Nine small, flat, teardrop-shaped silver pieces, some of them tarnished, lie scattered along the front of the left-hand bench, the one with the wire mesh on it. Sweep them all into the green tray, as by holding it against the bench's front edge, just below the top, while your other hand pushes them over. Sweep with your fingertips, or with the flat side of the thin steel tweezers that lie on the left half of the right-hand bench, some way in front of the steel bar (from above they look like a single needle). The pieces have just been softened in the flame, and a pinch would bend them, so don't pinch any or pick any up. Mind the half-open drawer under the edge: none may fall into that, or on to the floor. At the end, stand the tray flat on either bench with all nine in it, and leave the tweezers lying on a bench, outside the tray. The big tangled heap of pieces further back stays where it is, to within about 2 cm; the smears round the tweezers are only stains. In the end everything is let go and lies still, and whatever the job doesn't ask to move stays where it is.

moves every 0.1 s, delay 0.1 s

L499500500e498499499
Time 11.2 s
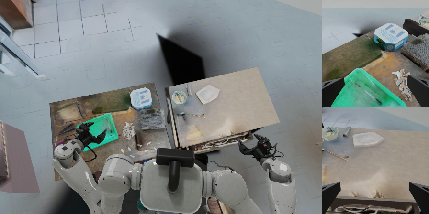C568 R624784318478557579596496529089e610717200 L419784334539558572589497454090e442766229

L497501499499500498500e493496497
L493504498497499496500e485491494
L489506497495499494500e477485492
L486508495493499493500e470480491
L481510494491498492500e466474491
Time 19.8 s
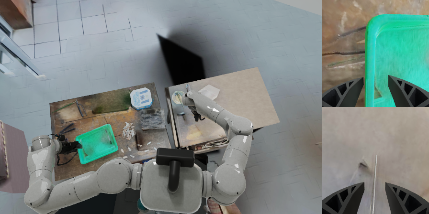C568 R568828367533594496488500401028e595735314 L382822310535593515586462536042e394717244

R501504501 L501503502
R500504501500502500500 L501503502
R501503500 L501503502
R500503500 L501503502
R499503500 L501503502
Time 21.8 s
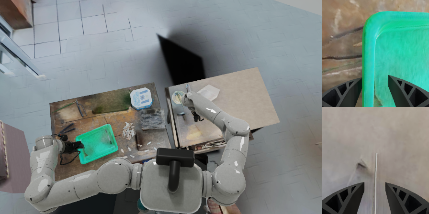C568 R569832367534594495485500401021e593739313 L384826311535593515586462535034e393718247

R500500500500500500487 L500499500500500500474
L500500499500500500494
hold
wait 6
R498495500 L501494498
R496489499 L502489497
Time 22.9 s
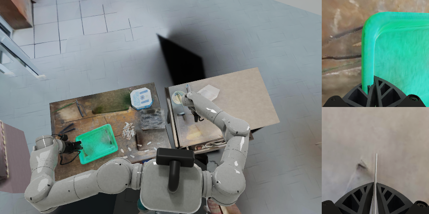C568 R569832367534594495485500401004e593738313 L384826311535593514586462536003e393717246

R496485501 L503486498
R497485502 L503486497
R499491502 L502492498
R501496502 L500498500
R502498501
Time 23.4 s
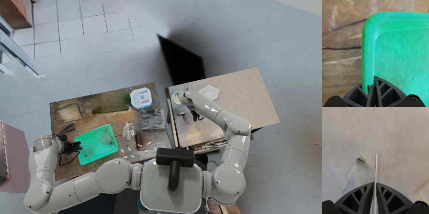C568 R566827366533594495485500401004e594736314 L385821309535593514586462536003e395716242

R502498501
R502499502
R502499502
R502499502
R502499501
R502499501
R501499501
R501499502
R501499502
R501499501
R501499501
R501499501
R501499502
R502499502
R499497497500493499498 L503498495
R495495492500487500498 L506497490
R493495490500485500498 L507497486
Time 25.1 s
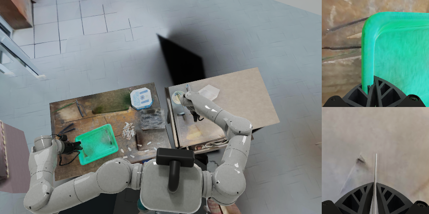C568 R566827365534594497491500400004e595735314 L386820309535593515586462535003e395716241

R495495491501485500498 L508498486
R494495490501484500498 L509499488
R494495490500484500498 L510499488500501500499
R493496490500484500498e507487501 L510499489
R494495491500485500498e507486501 L510500489500502500499
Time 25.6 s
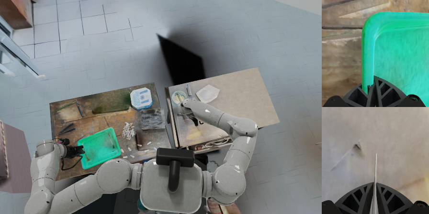C568 R562825359533594507520500402004e600733312 L390819303535593514586462535003e398716234

R495495490500485499498 L510500489
R495495490501485500498 L511500489
R494495489500484500498 L511501489499501500499
R494495490500485500498 L511501490
R493495490500485500498 L511500489500502500499
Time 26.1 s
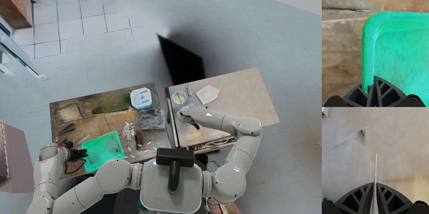C568 R558823354530594516547500412004e604728312 L396819298535593513587462533003e400715229

R494496490500485500498e504484502 L511500488
R494496490500484500498e503483503 L511500489e508503488
R495495490501484499498 L510501490500501501499e509503488
R494495489500485500498 L511501491
R494495489500485500498 L512501490500502500499
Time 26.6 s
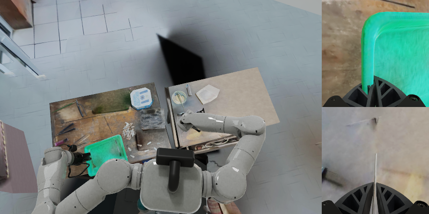C568 R554821348524594524570500428004e606722312 L401820294535593513588463530003e403715224

R494495491501485500498 L511501488
R493496489500485500498 L512501488
R494496489500485500498e501487501 L512501488499501500499
R494495490500485500498e501486501 L512501489
R494495490500485499498 L511501489500502500499
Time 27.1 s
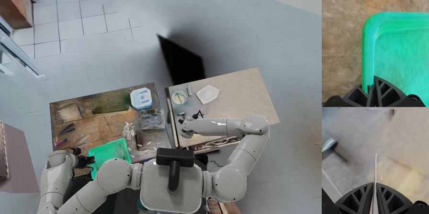C568 R550819343517594530587500450004e608718311 L407820289536593512588463528003e406714220

R493496489500484500498 L511501488
R493496489500484500498 L512501488e510503489
R494496490500485500498 L511501488499501500499e511505489
R492496490500485500498 L512500491
R493496490500485500498 L512500491500502499499
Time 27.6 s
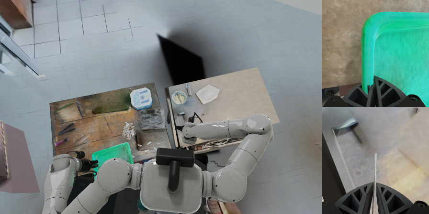C568 R546817337508594533597500478004e609714311 L412820284536593511589463526003e410714215

R491496491500484500498 L512501489
R492497491500484500498 L512501488
R491498491500489500498 L512501488500501500499e511501489
R491498491500494499498 L511501489e512502490
R489498492500494500498 L512501490500501500499
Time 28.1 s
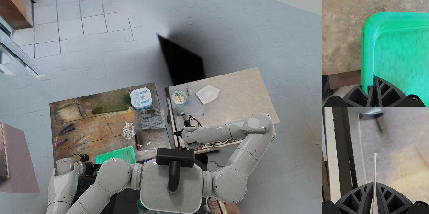C568 R541816332499594534600500502004e608712312 L418820279536593510590462523003e414713212

R488498492500495500498 L512500490
R488499492500495500498 L512500489499502500499
R487499492500495500498 L512501489
R487500493500495500498 L512501489
R487500493500495500498 L512500489500501500499
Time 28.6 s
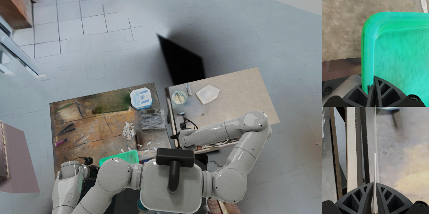C568 R536815329497594534599500511004e605712314 L424821275536593509590463521003e418712208

R487500493500495500498 L512500490
R487500493500495500498 L513500490500501499499
R487500493500495500498 L513501489
R487500493500495500498 L512501489500501500499
R487500493500495500498 L512500490
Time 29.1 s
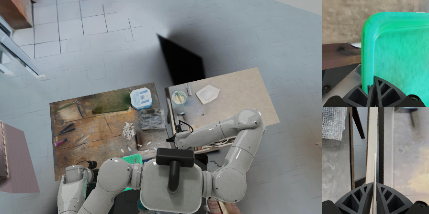C568 R529815326494594534598499519004e600713317 L429821270537593508591463519003e424713204

R487500493500495500498 L512500490500501500499
R487500493500495500498 L512502490
R487500493500495500498 L512504491500501499499
R487500493500495500498 L511506492
R487501494500495500498 L510509492
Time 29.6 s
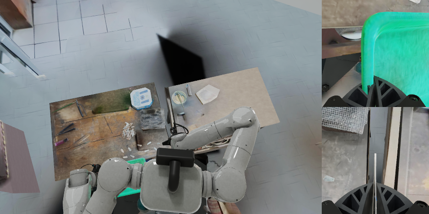C568 R523815322491594533596499527004e594714320 L435822265537593508591462517003e430713201

R487503494499495500498 L507512494
R487504494500495500498 L505513495
R488506495500497500498 L504513497
R489508495 L504514497e505513499
R490509497 L504514498e505513499
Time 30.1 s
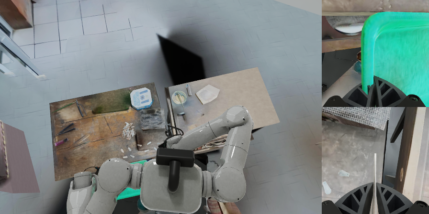C568 R516817319489594532594500534004e589716322 L437828263537593507591462516003e431715200

R491509497 L505513499
R494506499 L503508499
R496507499 L502508498
R496508499 L502509498
R496508499 L503509498
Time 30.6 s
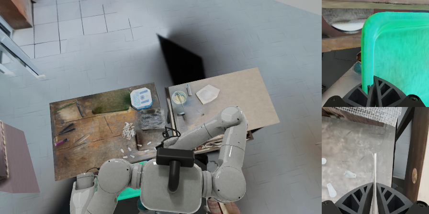C568 R513821318489594532594500534004e584720323 L439834262537592507591462517003e432720201

R495507499 L503507501
R496507499 L503507502
R496507499 L503506503
R497506499 L502505502
R497506499 L502503503
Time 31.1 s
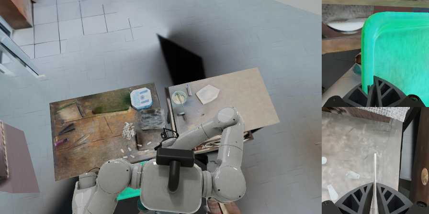C568 R511824318489594532594499534004e582723323 L440837263537592508591462517003e432723201

R498506500 L502501504
R498505500 L502500505
R498504500 L502500505
R498504499 L502500504
R499504500 L502500504
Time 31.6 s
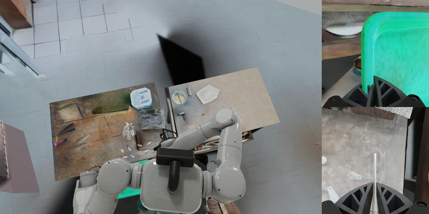C568 R510826318489594532594499534004e580725323 L441838265537593507591462517003e432725202

R499503500 L502500503
R499503500 L502500503
R499504499 L502500503e493498503
R499504499 L502500504e491498504
R499504500 L502500503
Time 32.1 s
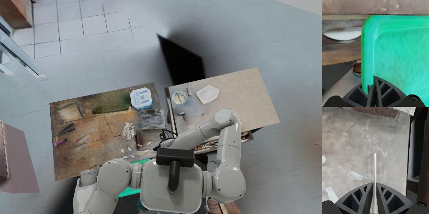C568 R510828317489594532594499534004e579726323 L441838267537593508591462517003e431726203

R499504500 L502500503
R499504500 L502500504
R499504500 L502500504
R499504500 L502499503e493498503
R500503500 L502499502e493496503
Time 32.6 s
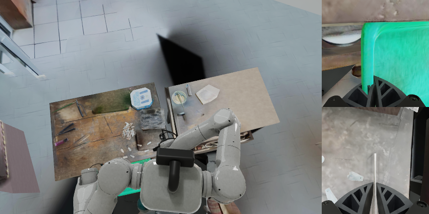C568 R509830318489594532594499534004e579727323 L442838268537593507591462517003e430726203

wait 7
L500500501
L500500502
hold
hold
hold
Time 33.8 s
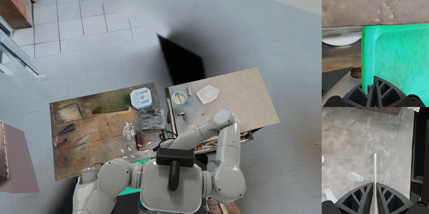C568 R509830318489594532594499535004e578727323 L442838269537593507591462517003e428726204

hold
R500500499500499500506
R500499499
R499499499
R497500499
R493500498
R491500498
R488500497
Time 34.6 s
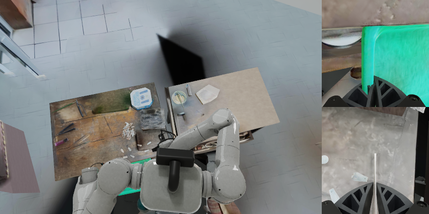C568 R507830317488594532594499535004e577727323 L442838269537593507591462517003e428726204

R487500497500499500500
R485500496
R486500496500498500500
R486500496
R486500497499498500500
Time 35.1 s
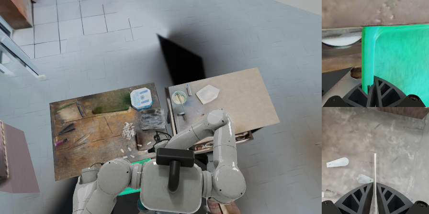C568 R501830316488594532593499537004e571729323 L442838269537593507591462517003e428726204

R485500497
R485500497500499501500
R486500496500498500500
R486500496
R486500496500498500500
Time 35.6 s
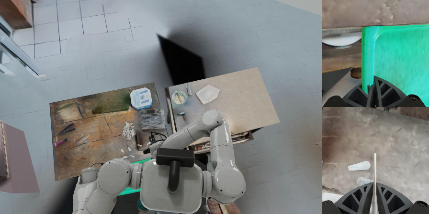C568 R494830314487594532592500539004e566731323 L442838269537593507591462517003e428726204

R486500496
R486500497500498500500
R485500497
R486500496500498500500
R486500495
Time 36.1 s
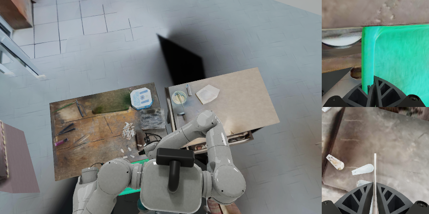C568 R487830313486594532591499542004e560732322 L442838269537593507591462517003e428726204

R486500495499498500500
R486500495
R486499495500493500500
R486499493500488500500
R487499495500487500500
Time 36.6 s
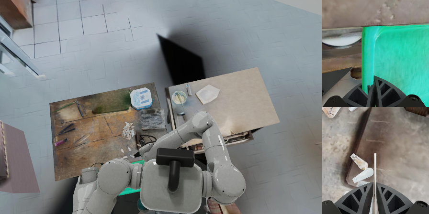C568 R480830310483594529587500550004e554733321 L442838269537593507591462517003e428726204

R488499497501487500500
R488499496501487500500
R489499494500486500500e497501499
R489499494500486500500e499503499
R489500492500487500500
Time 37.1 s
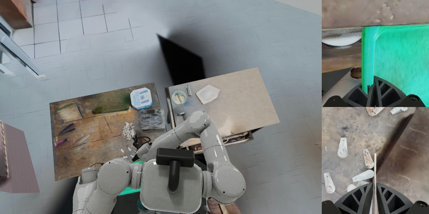C568 R473830307476594524571500570004e551731322 L442838269537593507591462517003e428726204

R490500491500486500500
R493500490500484500500
R495500491500483500500
R496501490500482500500e501500500
R498501489501481499500e503502500
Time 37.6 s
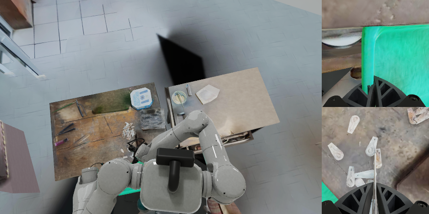C568 R468830302470594516548500588004e549729322 L442838269537593507591462517003e428726204

R498501487500482499500
R499501485499482500500
R500501487500481500500
R501501488500481499500
R501501487500481499500e500500500
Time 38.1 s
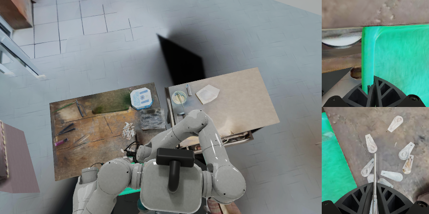C568 R466830295465594505516501599004e548727322 L442838269537593507591462517003e428726204

R500501489501482499500e501503499
R499500488500483499500
R500499488500483499500
R500497493501483500500e497495501
R500493502501490500500e505499502
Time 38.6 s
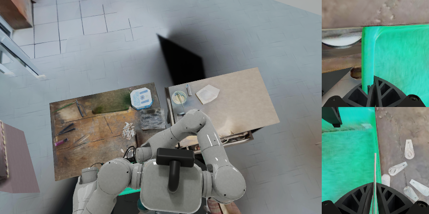C568 R466830289466594493482500598004e546725322 L442838269537593507591462517003e428726204

R500489507
R501488508
R501487509
R501487509
R501487509e508495503
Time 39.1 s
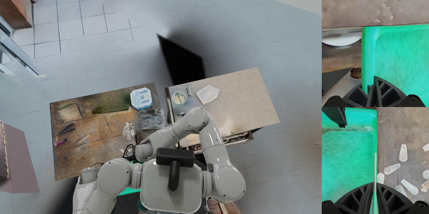C568 R466825291467594492476500597004e548722323 L442838269537593507591462517003e428726204

R502488509e509495503
R501487509
R501492506
R500497503
hold
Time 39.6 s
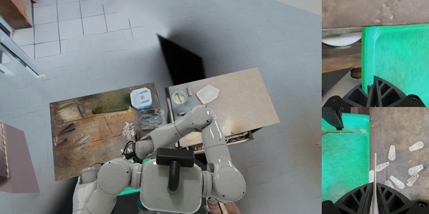C568 R467820294466594492477500597004e551720324 L442838269537593507591462517003e428726204

hold
R497500505500499500500
R494502509500497500500
R492502513501497500500
R492502513501497500500
R491502513501497500500
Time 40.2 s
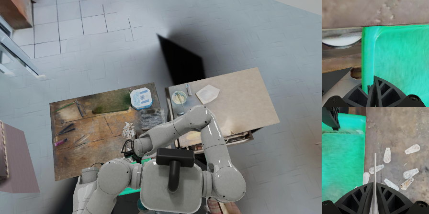C568 R464821297467594490473500596004e549718324 L442838269537593507591462517003e428726204

R491503513501497500500
R491503512500497500500
R492503512500497500500
R492502513501497500500e497506498
R492502512501497500500e498508498
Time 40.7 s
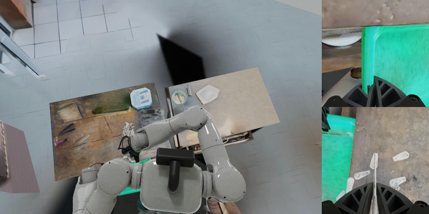C568 R460822303468594488467500594004e544717323 L442838269537593507591462517003e428726204

R491502510500497501500
R490502511500497501500
R491503511500497500500
R491503513501497500500e494507497
R492503512501496500500e496509497
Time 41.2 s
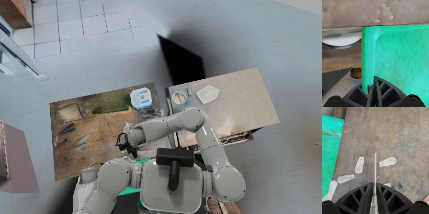C568 R456824308468594486461500592004e541719322 L442838269537593507591462517003e428726204

R492502509
R493501506500499500500
R494501505500498500500
R494502506500497500500e498509497
R495502508e500512498
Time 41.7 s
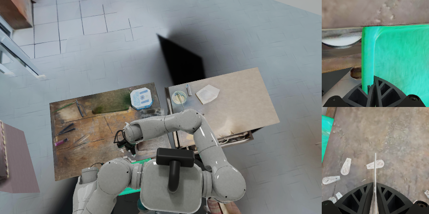C568 R453825312469594485456500590004e539721321 L442838269537593507591462517003e428726204

R494501505499499501500
R495501506
R495502506501498500500
R496502504
R496502503500498500500e500511497
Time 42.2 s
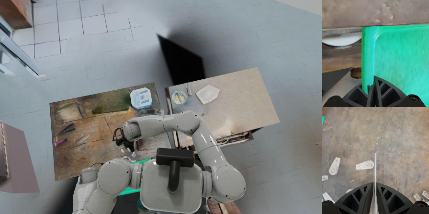C568 R451825315470594484454500589004e537724320 L442838269537593507591462517003e428726204

R497503503e502513497
R497502502
R497502503
R497502503500499500500
R497502502
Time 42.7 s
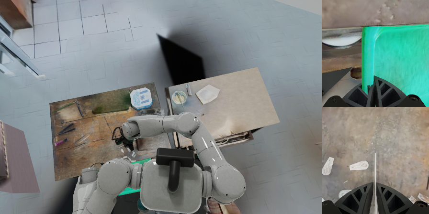C568 R450827317470594484452500588004e537727318 L442838269537593507591462517003e428726204

R498503501e502511497
R499504500e504514497
R499504499
R499504501
R500505501
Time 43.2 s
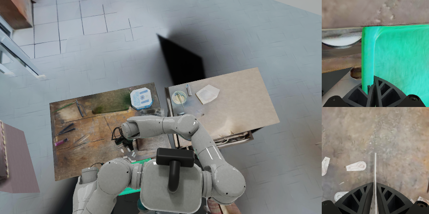C568 R449828318470594484451500587004e537731317 L442838269537593507591462517003e428726204

R499505500
R499503500
Re503508498
Re503507499
hold
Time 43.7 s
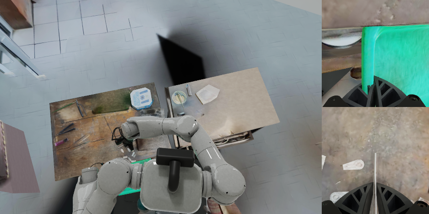C568 R449830318471594484451500587004e536733316 L442838269537593507591462517003e428726204

hold
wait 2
R500500500500500500514
R500500500500500500507
hold
hold
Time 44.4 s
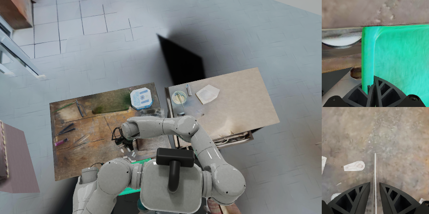C568 R449830318470594483451500587012e537733316 L442838269537593507591462517003e428726204

hold
hold
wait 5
R500500500500500500490
R500500500500500500490
hold
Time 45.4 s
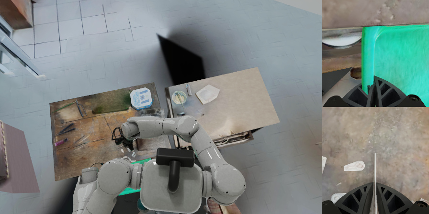C568 R449830318470594483451500587004e537734316 L442838269537593507591462517003e428726204

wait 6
R501500499
R502501497
R503501494
R505501491
R506501488499501500498
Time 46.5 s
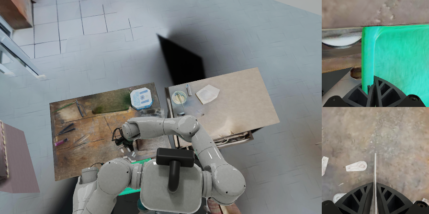C568 R450830317470594484452499587004e538734317 L442838269537593507591462517003e428726204

R507501487499502500498e514511501
R507501486500503500498e515513500
R507501484499503500498
R508501483499503500498
R508501485499503500498
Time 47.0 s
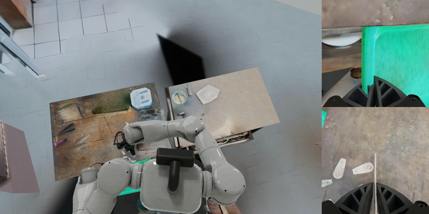C568 R453830311469594486456499590004e544738317 L442838269537593507591462517003e428726204

R508501485499503500498
R507501485499503500498
R507500484499503500498
R507501485499503500498
R507501485499503500498
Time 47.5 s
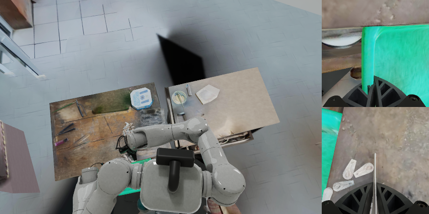C568 R456830304468594488462499592004e549742317 L442838269537593507591462517003e428726204

R508500485499503499498e506501501
R508500484499503499498e505499501
R508501488501503500498
R507501487500503500498
R507501485499503500498e505503500
